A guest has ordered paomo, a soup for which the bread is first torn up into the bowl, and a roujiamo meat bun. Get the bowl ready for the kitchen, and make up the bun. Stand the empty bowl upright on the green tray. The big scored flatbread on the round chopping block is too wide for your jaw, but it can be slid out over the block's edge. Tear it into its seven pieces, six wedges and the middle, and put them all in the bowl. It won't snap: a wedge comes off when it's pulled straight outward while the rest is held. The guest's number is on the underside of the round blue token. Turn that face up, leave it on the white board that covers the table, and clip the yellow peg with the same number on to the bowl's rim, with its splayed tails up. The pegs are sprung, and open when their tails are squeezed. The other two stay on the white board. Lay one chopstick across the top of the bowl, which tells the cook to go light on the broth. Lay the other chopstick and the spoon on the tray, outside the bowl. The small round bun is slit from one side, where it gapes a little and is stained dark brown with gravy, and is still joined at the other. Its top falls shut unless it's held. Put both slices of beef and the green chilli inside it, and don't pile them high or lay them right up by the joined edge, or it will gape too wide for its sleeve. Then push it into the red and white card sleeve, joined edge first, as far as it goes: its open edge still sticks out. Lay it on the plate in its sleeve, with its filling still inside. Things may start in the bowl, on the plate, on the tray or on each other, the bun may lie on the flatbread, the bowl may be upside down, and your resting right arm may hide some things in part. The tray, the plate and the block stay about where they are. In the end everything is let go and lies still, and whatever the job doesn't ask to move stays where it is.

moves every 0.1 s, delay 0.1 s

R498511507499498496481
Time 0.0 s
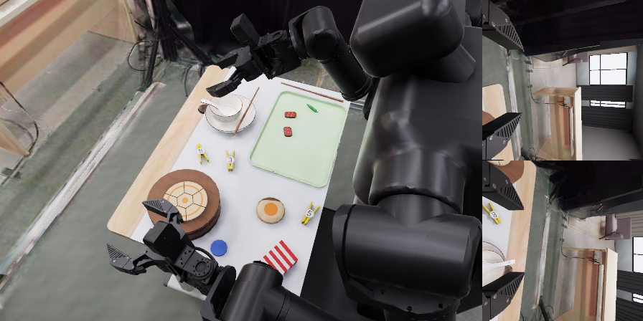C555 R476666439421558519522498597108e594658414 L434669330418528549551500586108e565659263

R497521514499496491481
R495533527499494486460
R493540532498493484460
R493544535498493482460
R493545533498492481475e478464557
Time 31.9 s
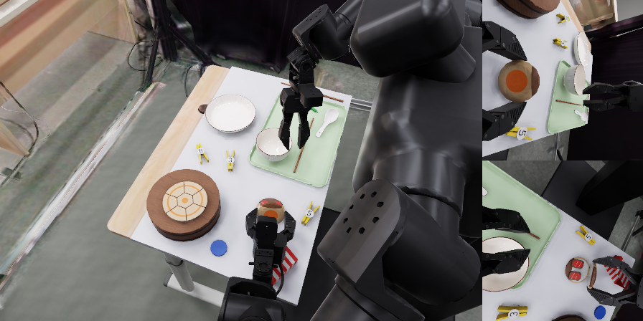C555 R543703411505593465401499483031e607597467 L522717361510549587599499489077e505633241

R523506566501487500500
R525509565501487499500
R524512565501487499500
R523513564501487499500
R520513563501488500500
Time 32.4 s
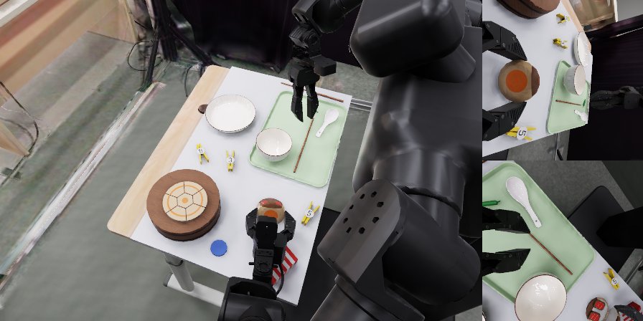C555 R556707443515594468410500457030e607592467 L522717361510549587599499489077e505633241

R518512560501488501500
R516511557501489501500
R510508545500492501500
R506506534500494501500
R500503517
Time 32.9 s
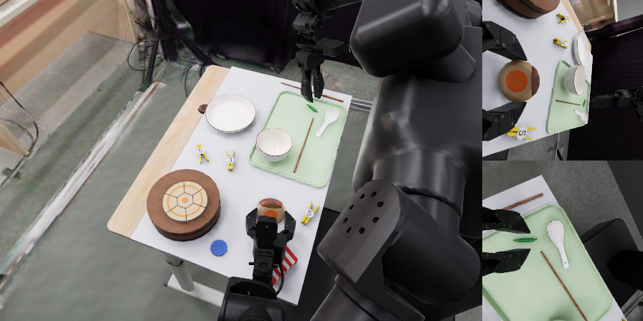C555 R567713470522594473421501439030e602605466 L522717361510549587599499489077e505633241

R496500505
R497499501
hold
hold
hold
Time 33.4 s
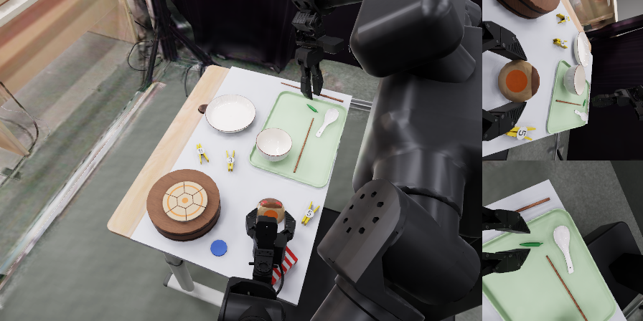C555 R566713473521594473422500438030e599609465 L522717361510549587599499489077e505633241

hold
R499509495
R498518490
R500522489
R501521492
R501517496
R501513497
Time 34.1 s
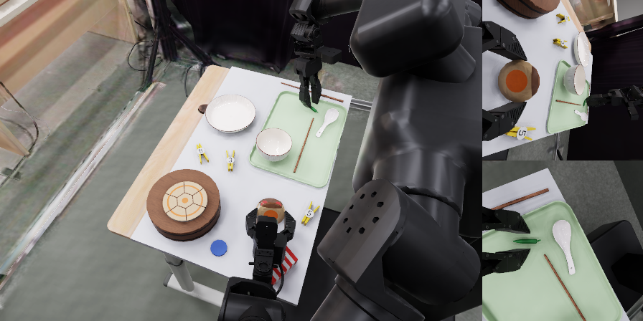C555 R566722470521594473422500438030e598613464 L522717361510549587599499489077e505633241

R501506499
hold
R500501500500501500477
R500501500500501500477
R498502498500501500483
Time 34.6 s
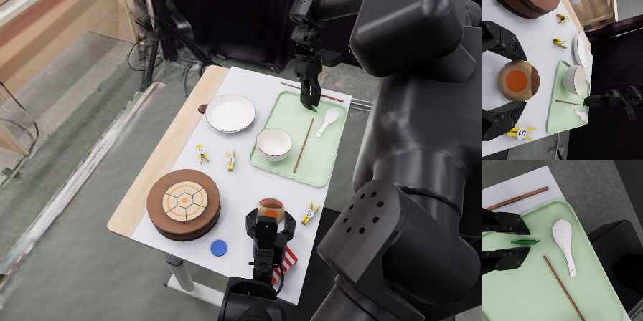C555 R567723470522594474422501438018e597614464 L522717361510549587599499489077e505633241

R497502496499500501495
R498502496
R498502496
R498502496
R498502497
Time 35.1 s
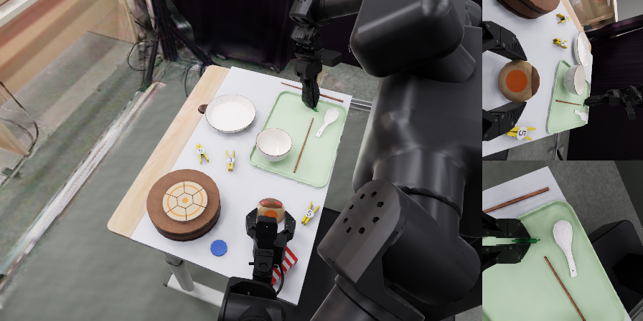C555 R567723471521594474422500438009e597614464 L522717361510549587599499489077e505633241

R498502497
R498502496
R498502496
R497491496
R495479496500502500500
R491476480500506499500
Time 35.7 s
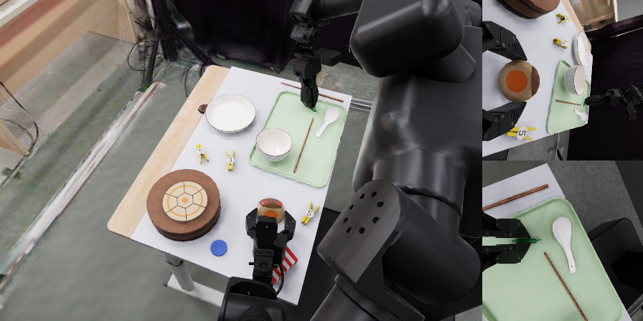C555 R565721469520594473421499439009e598612464 L522717361510549587599499489077e505633241

R486481461500509499500
R487483445499509499500
R486481442499510499500
R485479441499511499500
R484479441499511499500
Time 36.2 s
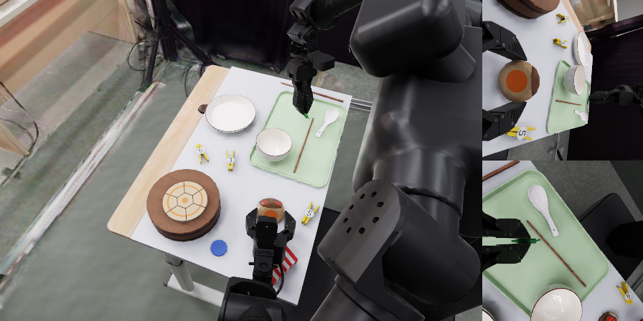C555 R554710449514594470410499456009e606597467 L522717361510549587599499489077e505633241

R482481441499511499500
R481483440499512499500
R479488439499512499500
R478491438499512500500
R475495436498512501500
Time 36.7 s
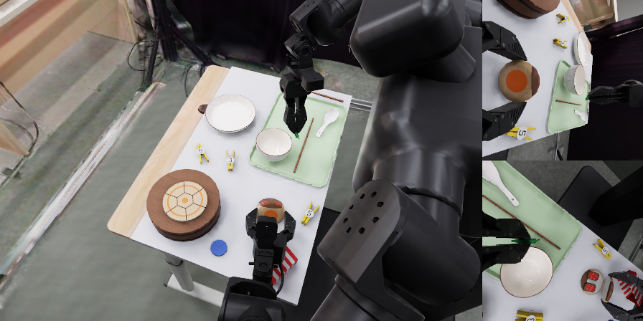C555 R543703421508594468402501478009e607594467 L522717361510549587599499489077e505633241

R475497436498512501500
R474505437498512501500
R477512436498512501500
R480520441498511500500e483570466
R483524445497509500500e482561462
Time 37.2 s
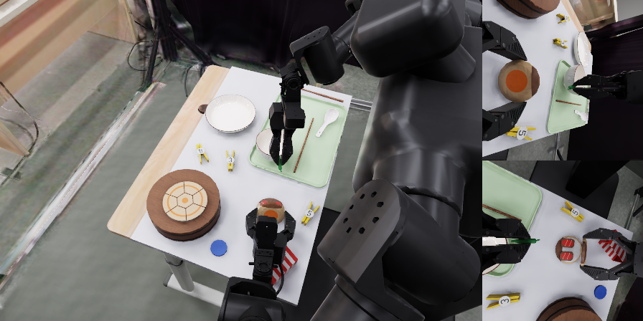C555 R529706392498595468400499502009e600621460 L522717361510549587599499489077e505633241

R489526456498507499500
R495523464499504499500
R497519473
R500517476
R500513483
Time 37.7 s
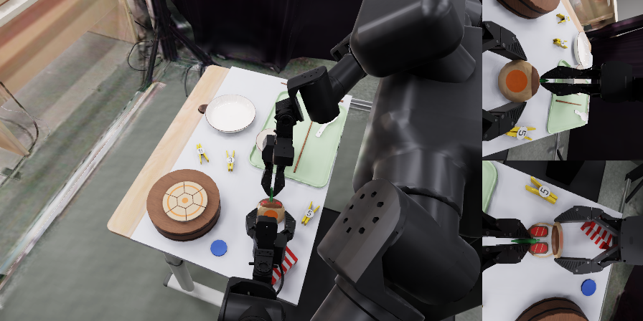C555 R524717374495594466401499511009e594640446 L522717361510549587599499489077e505633241

R500510487
R500505495500500499511
R501502498500500499511
R501501500500500500509
hold
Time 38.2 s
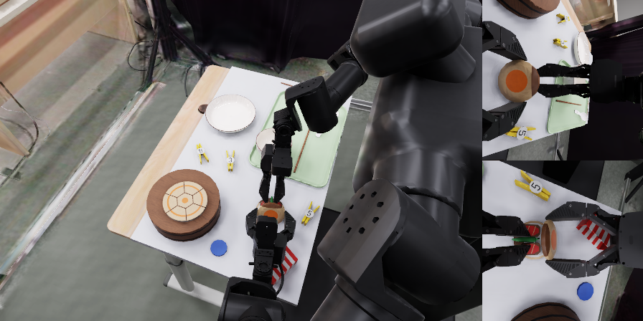C555 R523720370496594466401499511017e592643443 L522717361510549587599499489077e505633241

R502501500
R502501500
R502501500
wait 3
R502490506
R503481513
R501475529500503501500
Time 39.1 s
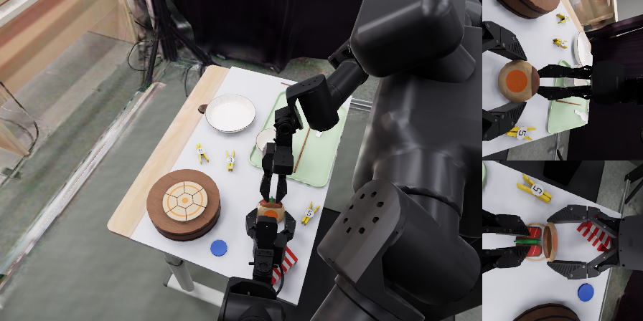C555 R524718371497594466401500511019e593642444 L522717361510549587599499489077e505633241

R501475542499505501500
R496481538499515502500 L500501501495500501500
R491486528498525503500 L500502502489500502500
R493489516496527503500 L500503503483500502500
R492490516496528503500 L501504504479500502500
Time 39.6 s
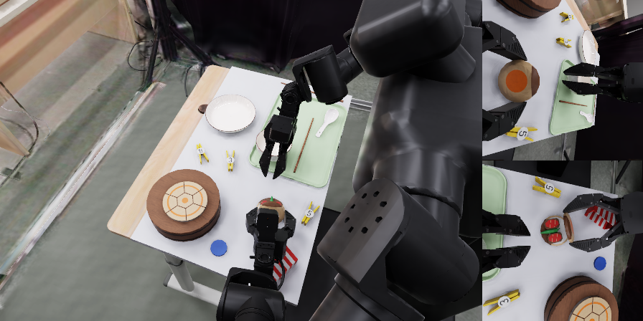C555 R522709387484593466407498536019e604635449 L522718361509558581599499489077e503631242

R492491513495528503500 L501505505478501503500
R492491513495528503500 L501503507478501503500
R493491514495528502500 L500503506478501503500
R492491513495528502500 L500503506478502503500
R492491512496527503500 L500504505478501503500e492521554
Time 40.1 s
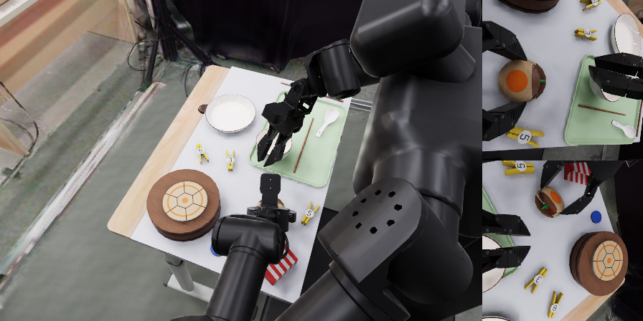C555 R517705397462589474441498580019e617644433 L523722362506589545599499490077e494634259

R492491512496525503500 L498504506479501503500e499522558
R494497508497519502500 L498503507484500502500
R495502507498514502500 L497503507487499502500
R498502503498507501500 L498502504493499501526
R500501502 L498501504499500501526e492492510
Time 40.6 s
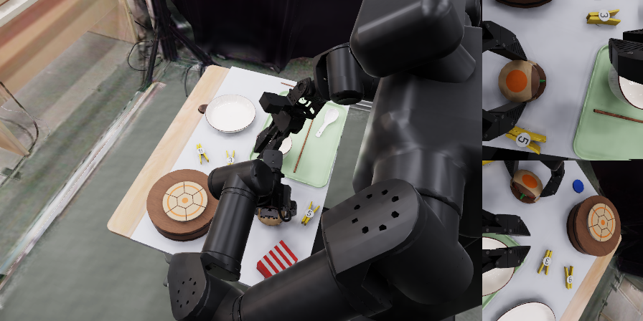C555 R515704401453587483466500594019e621651417 L523724363503598519599499489079e493640280

L499500502500500500521e489488504
L498499501500500501509
L499487501
L500474501
L482476488506494504500e492486470
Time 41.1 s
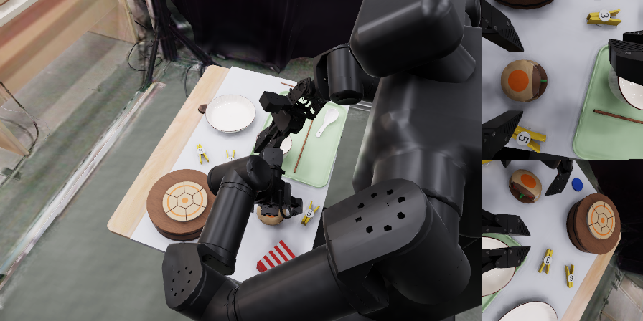C555 R515704401452586483467500595019e622651416 L523721362503598517599499490104e491637279

L467484473509487508500e499484441
L462489458509484509500
L465489459511484509500
L463489457511483509500
L465489457511484508500
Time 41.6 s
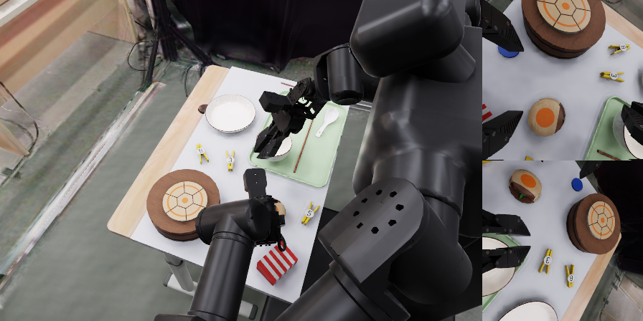C555 R515704401452586483467500595019e622651415 L501714343478592532597516519103e496627248

L479489462514483507500
L494490465516482507500
Re500502494 L533496476520485503505
Re500502493 L558499487524486502505
R501501496 L570506489523487498500
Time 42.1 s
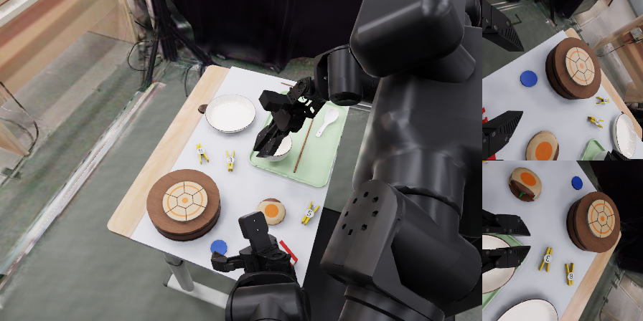C555 R514703402452586484468500595019e622651415 L498708331454574549584519550105e511616225

R501501498 L565511487520488498500
L550509490516491500500e529531503
L541509492512493499500e528527504
L519505495506495500500
L507503499
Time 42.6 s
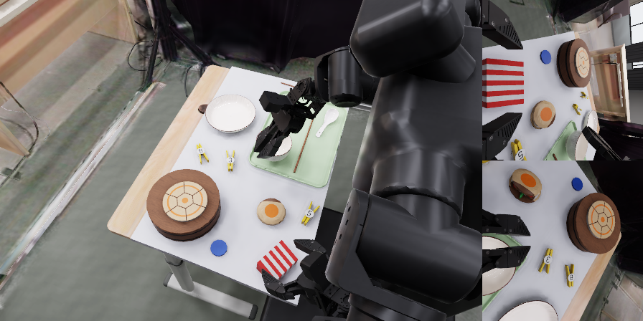C555 R515704401452586484468500595019e622651414 L522710326445557561574501567108e524627224

L498499501
L499498502
L499498502
L499498502
L499498502
L499498502
L499498502
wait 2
L499510501
L497522502501501499500
L498529501
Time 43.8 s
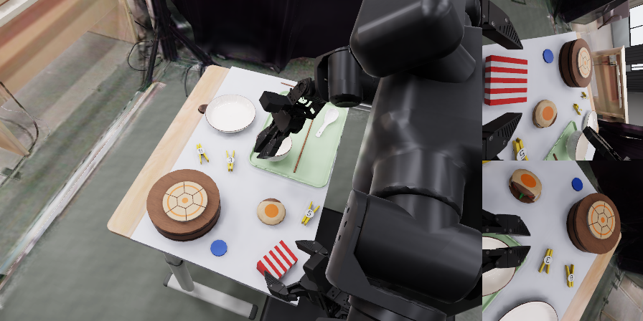C555 R515704401452586484467500595019e622651414 L523713327444556562574499567108e526630225

L498528499
L500521500
L500516499
L500508500499500500478
L500503499499500500478
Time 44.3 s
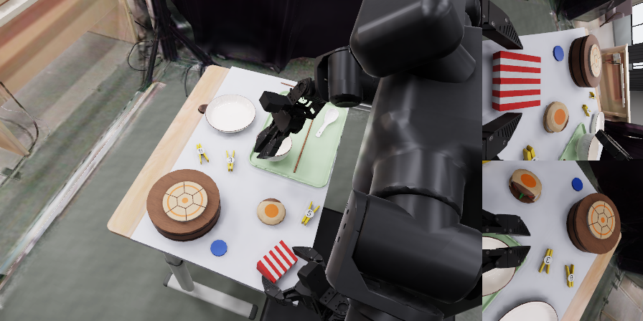C555 R515704401452586484467500595019e622651414 L522724327445556562574499567107e528636229

L501500500500500500482
L500500500500500500491
L500500500500500500495
L500500500500500500495
Re497497514 L500500500500500500495
Re496492528 L500500500500500500505
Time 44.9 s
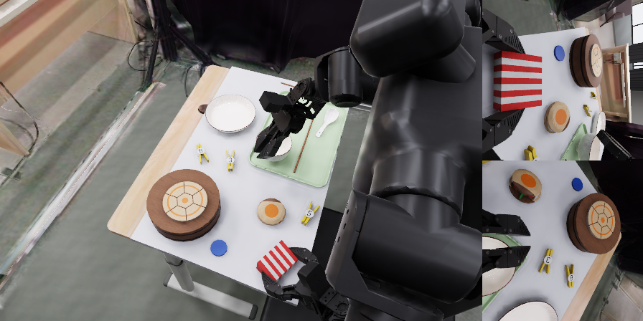C555 R515704400453586483467501594019e622651415 L522724327445556562574500567092e528636229

R498497506e494489535
R497496508e493487535
R497497508e492485534
R497498508e492484533
R498499507e491482532
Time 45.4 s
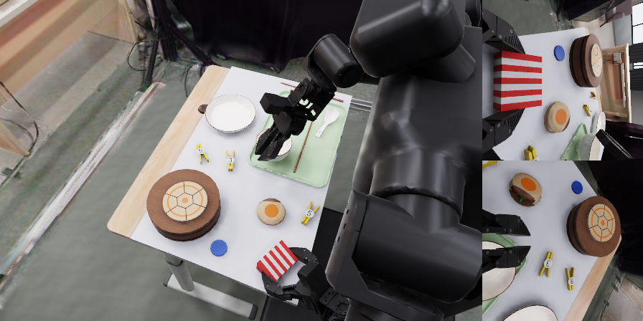C555 R515704399453586482467501594019e620644431 L522724327445556562574500567092e528636229

R498500506e491481531
R499501503e490480529
R500500503e489479528
R500500503e488478527
R500500502e486477526
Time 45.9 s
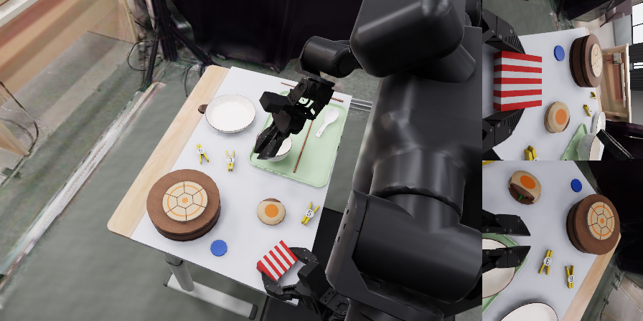C555 R515704400452586483468501595019e615634446 L522724327445556562574500567092e528636229

R500500502e485476525
R500500502e484476523
R500501502e482475522
R500501502e481475520
R500500503e480475518
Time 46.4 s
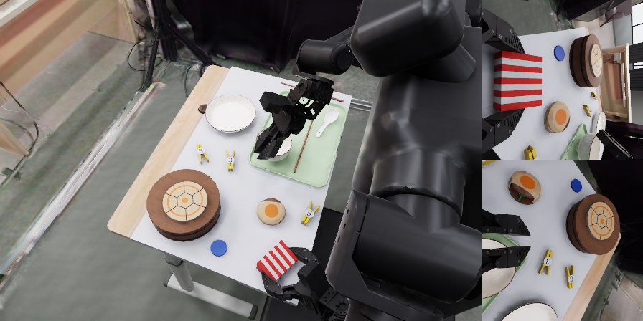C555 R515704400452586483468501595019e608622458 L522724327445556562574500567092e528636229

R499499503e478474517
R498499503e476474515
R498499503e476475513
R498499503e476476511
R497499504
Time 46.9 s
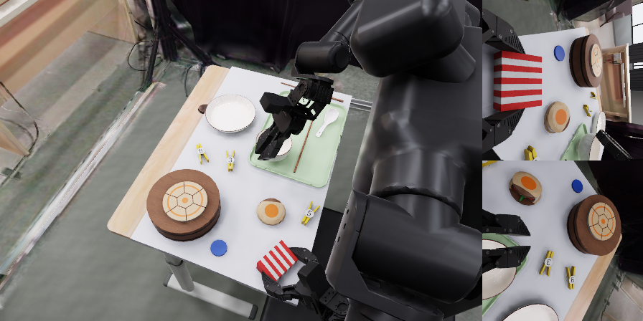C555 R515704400453586483468501595019e598610465 L522724327445556562574500567092e528636229

R497498504
R498498502
hold
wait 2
L500490501500502500500
L500479503500505500500
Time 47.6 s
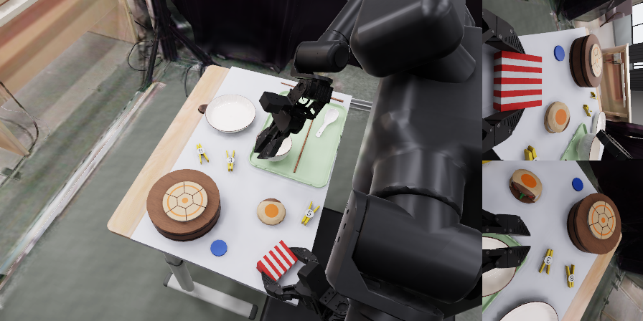C555 R515704401453586483467500595019e595607466 L522723327445556562575500567092e527635229

R501497493498502497515 L500483511500514500500
R503496486496503494515 L500493517501521500500
R503498473492504490539 L495497518500524501500
R505503466489507487532 L495498519500526501500
R504507461487508485540 L493497521500527501500
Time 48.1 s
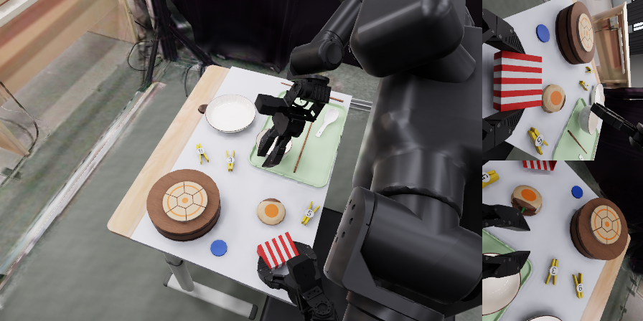C555 R518704393463590478474513596047e591610465 L524719334469556577593499538092e520627226

R506508458485509482538 L492498520500526501500
R505508456485510482537 L491497518500522501500
R505508457485510482524 L492499514500519501500
R507514461487508484519 L494504511500514501500
R506520466489507486511 L494510508500510502500
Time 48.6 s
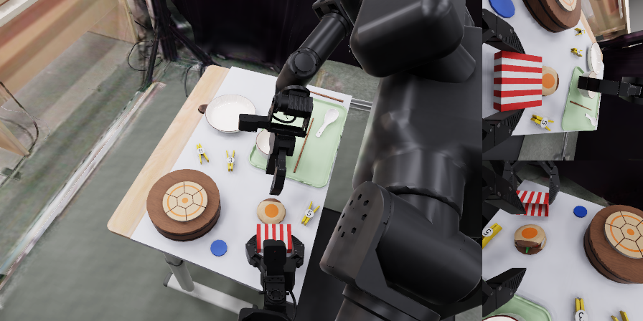C555 R522708371487590458500543590100e579620460 L522718343503556583600499497092e513625228

R505525479493504491506 L498515504500506501500e502513508
R503528492498502496500 L497517502e504514507
R502517499 L500512499
R502506499 L501504499
hold
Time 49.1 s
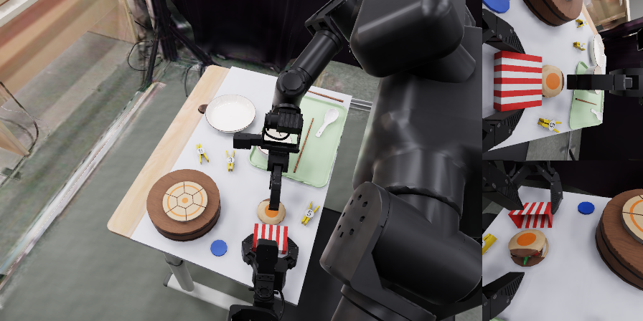C555 R524717364494587451510549586108e575627455 L521724345508556582599500490092e512629232

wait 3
R500511497 L500501503
R500522494 L499501506
R501520489 L498501505
R501513486500501500500 L497501501
R499506483 L498501500
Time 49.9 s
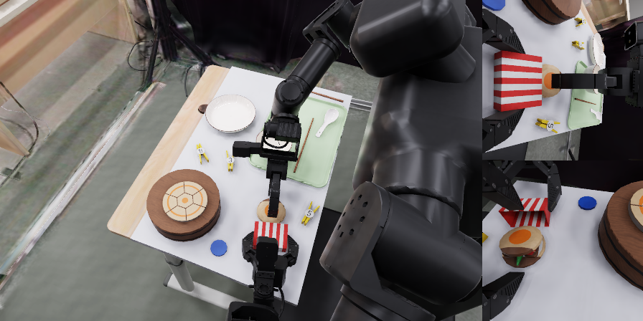C555 R523724361494587451510549586108e573630452 L521724346509556583599500489092e512630233

R500503481
R499500480
R499500480
R499500479
R499500479
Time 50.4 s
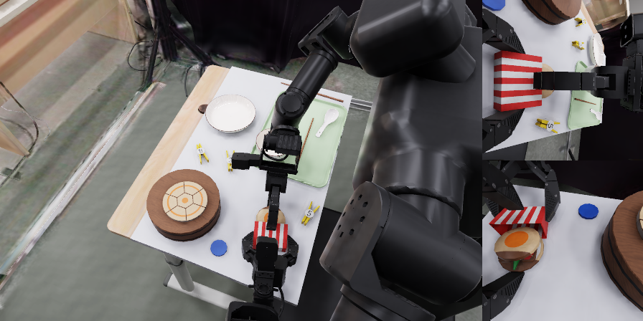C555 R522725352493587451510549586108e570635447 L521724346509556583599500489092e512630233

R500500481
R500500484
R500500487
R500500489
R500500494
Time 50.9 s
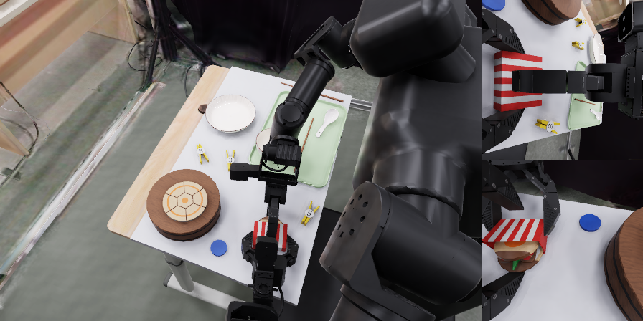C555 R521725344493587451510549586108e567639443 L521724346509556583599500489092e512630233

R501500498
hold
hold
L500501499500500500514
R500500500 L500501499500500500513
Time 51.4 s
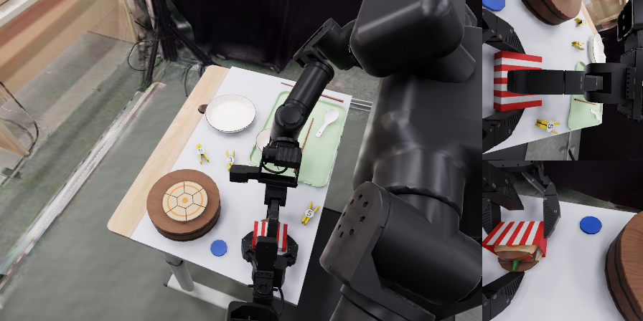C555 R521725343493587451510550586108e567639442 L521724346509556582599500489093e512630232

R500503500506500499500 L500493491500500500511
R500507500512500498500 L500485483500500500505
R500508498516500498500 L499480469
R500509499520500498500 L500477462
R500505501520499498500 L500482456
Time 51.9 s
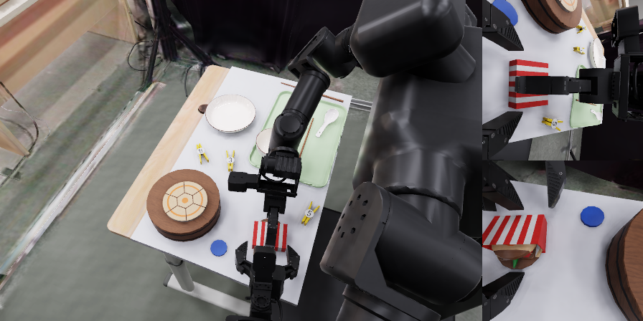C555 R522728344496595470512530595108e562642435 L518719336508557582600501490105e513623227

R500502503518499498500 L501484456
R499502505516500498500 L501489462
R500502504514500498500 L501492470
R499501502508500499500 L503494486
Re488493499 L503498496
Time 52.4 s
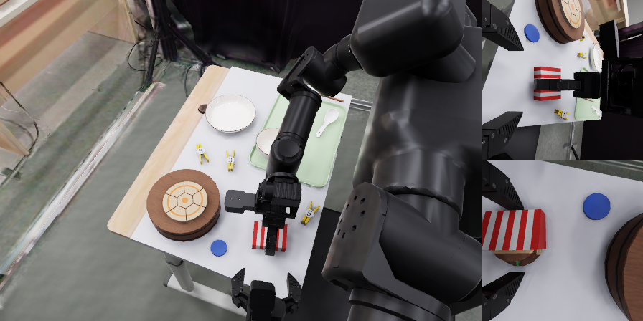C555 R522730347500600499512501599108e554646423 L516713318508557582600501490105e516611220

R499500501500500500472e488491503 L505497501
R497499501500499501472 L505497501
R498499500500499501476 L505498501
R499499500500500500488 L504498501
R498498501500500500492 L504498501
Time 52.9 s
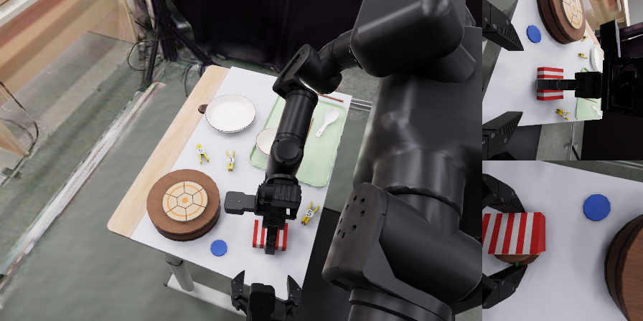C555 R522730347500600500512500599089e551644422 L517714317508557582600501490105e516610220

R499498501500500500492 L504497502
R499498500500500501492 L504497502
R498498500 L504497502
L504497502
L504497502
